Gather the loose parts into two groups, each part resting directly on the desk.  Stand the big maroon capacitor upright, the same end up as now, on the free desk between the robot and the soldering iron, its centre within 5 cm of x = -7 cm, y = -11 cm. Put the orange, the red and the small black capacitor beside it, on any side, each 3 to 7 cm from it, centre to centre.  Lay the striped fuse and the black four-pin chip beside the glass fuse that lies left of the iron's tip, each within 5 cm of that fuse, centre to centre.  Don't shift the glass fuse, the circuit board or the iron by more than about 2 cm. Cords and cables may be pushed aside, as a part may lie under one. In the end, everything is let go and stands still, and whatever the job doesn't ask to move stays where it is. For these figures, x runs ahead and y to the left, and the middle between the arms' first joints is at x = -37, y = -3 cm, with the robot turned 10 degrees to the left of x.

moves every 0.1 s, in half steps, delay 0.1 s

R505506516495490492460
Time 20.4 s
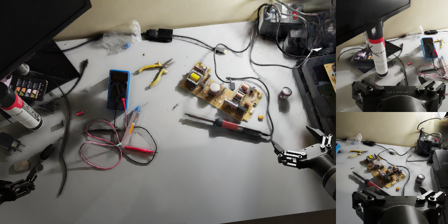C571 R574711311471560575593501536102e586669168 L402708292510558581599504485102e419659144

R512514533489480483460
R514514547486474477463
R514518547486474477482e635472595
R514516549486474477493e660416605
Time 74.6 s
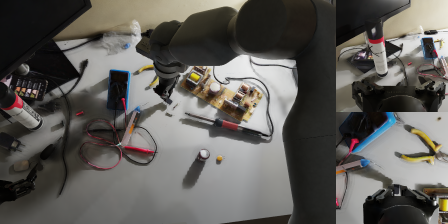C571 R494747347497600494555507583014e542603317 L402708292510558581599504485102e419659144

R490510499
R492506499498498500514
R492502499500498500513
R492500499500500500511
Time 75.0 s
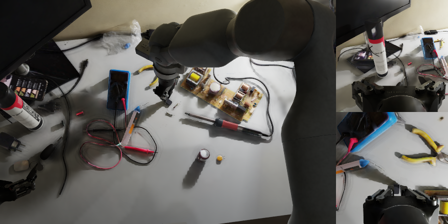C571 R494748348497600494555507583023e542605317 L402708292510558581599504485102e419659144

R492500497
R492500495
R492500497
R494500498
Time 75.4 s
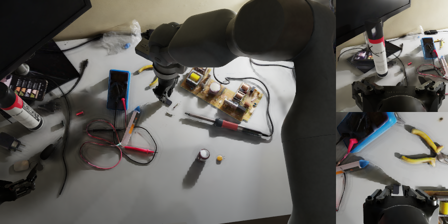C571 R493748348497600494555507583025e542605317 L402708292510558581599504485102e419659144

hold
hold
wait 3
R502478500 L511512519494510504460
R502456498 L521526536487518509460
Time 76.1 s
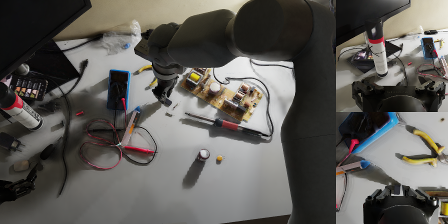C571 R492747347497600493555508583025e542602316 L403709293512560579598504483093e413659147

R514438499500500500540 L524530548487522511460
R525432494500500498540 L525532546485522509460e374488571
R527442494500500498540 L519528540487520509460e383474567
R541454487500500498540 L517530535487520509473
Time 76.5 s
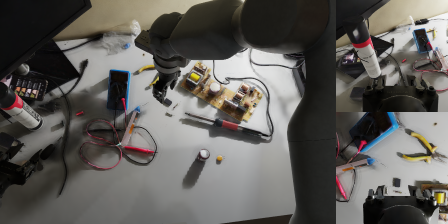C571 R494735346496600494555507583066e544592314 L408715302519568571594509467034e393658160

R560464479500500500535 L521532538485520509488
R564466479500500500523 L519528540487518509500e396456596
R566476475500500498509 L517528539487518509500e391432608
R568482471 L517534539485520511500
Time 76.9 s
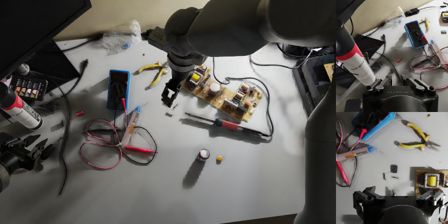C571 R505728342497600494554507584101e551583311 L413720310524576561588510453022e373651178

R572488471 L515532539487520511500
R572488473 L515532539487520511500e432418633
R572486471 L515532541485520511500e443418642
R570486471 L507530541485520513500
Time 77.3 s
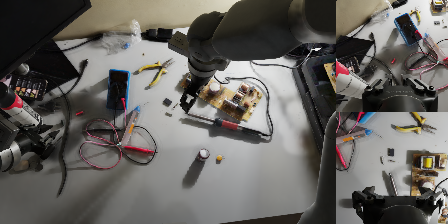C571 R519726337497600494554507584101e560577307 L418726318527583550579511439022e360640202

R568486471 L511534539485520511500
R569488469 L514534547485522511500
R568488471e524466474 L512536549485522513500e498466634
R562488471e514466473 L510542551483524515500e505460645
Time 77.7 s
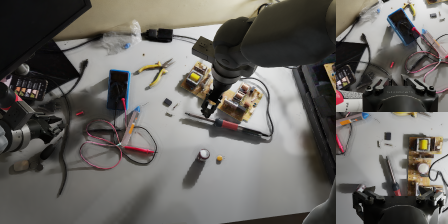C571 R531723332497600494554507584101e568572303 L422731324529587541571509430022e357636221

R560488477 L508544549483526517500e511460643
R548490480 L498540546483524519500e516462632
R539492483 L491532543487520517500e518468608
R525496488e495484490 L484518529493510512500
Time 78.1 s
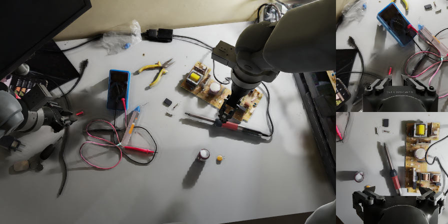C571 R541721328498600494554506584101e571568299 L426738331527592528559507420022e359632239

R521496490e487484491 L491516513496504506500
R523496490 L499514508496506504500
R521496492 L503512508496506502500
R515498491 L499510508496504502500
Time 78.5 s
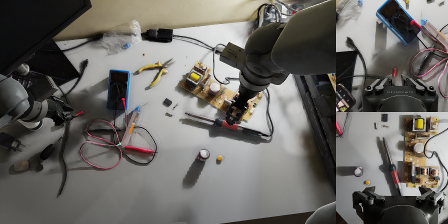C571 R544720327498600494554507584101e571566298 L425740333525594524556506417022e361631248

R515498493 L501510508e508482529
R515498493 L501508508498504502500e508478529
R515498493e496492494 L497508508498504504500
R513498493e494492494 L499508508498504504500
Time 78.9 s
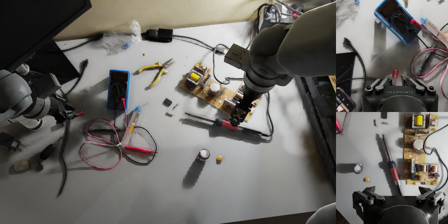C571 R547720326497600494554507584101e572565297 L426742334525595521554505416022e362629252

R510498495 L500506504
R504500496
R502500498 Le501486508
Le501486508
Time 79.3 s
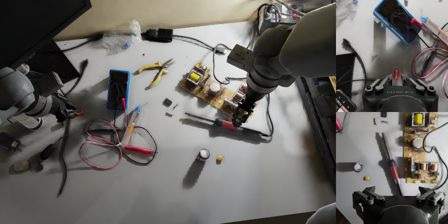C571 R547720325497600494555507583101e571564296 L426743334524595520553505415022e363629254

L498498504
hold
hold
hold
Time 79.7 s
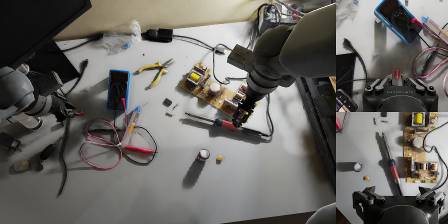C571 R548720325497600494555507583101e571564296 L425743335524595520553505415022e363627254

hold
hold
hold
hold
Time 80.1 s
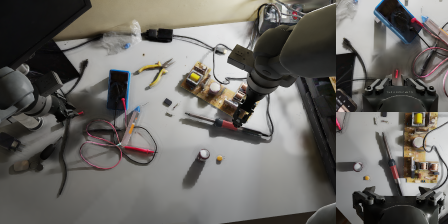C571 R548720325497600494555507583101e571564296 L425743335524595520553505415022e363627255

L504510502
L504516502500502500500
L504520498
L500516498498502500500
L502514498e507486517
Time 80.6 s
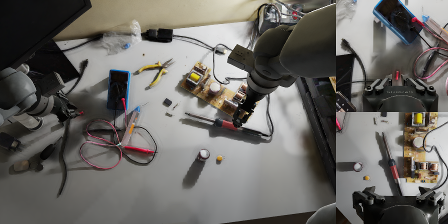C571 R548720325497600494555507584101e571564296 L426746336524595520552505414022e364628257

L500514500e507482519
L498514502
L498512500
L500506498500500500477
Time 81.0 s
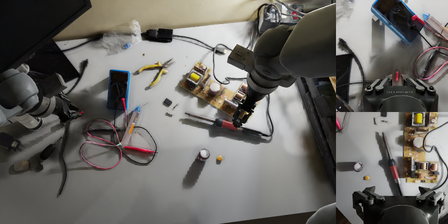C571 R548720325497600494555507584101e571564296 L427748336524595520551505414022e365626259

L500504498500500500477
L500502498500500500487
L500502496500500500495
L500502496500500500495
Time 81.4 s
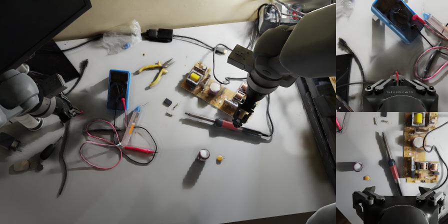C571 R548720325497600494555507584101e571564296 L427748336524595520551505414005e365626259

L500502496500500500495e502492504
Le502492504
hold
hold
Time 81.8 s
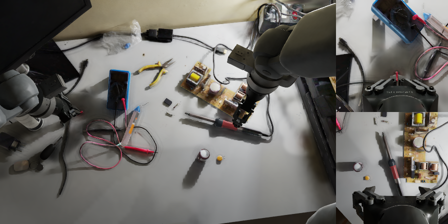C571 R548720325497600494555507584101e571564296 L427748336524595520551505414005e366625259

hold
hold
L504480498
L506458496
L532434496502496498495
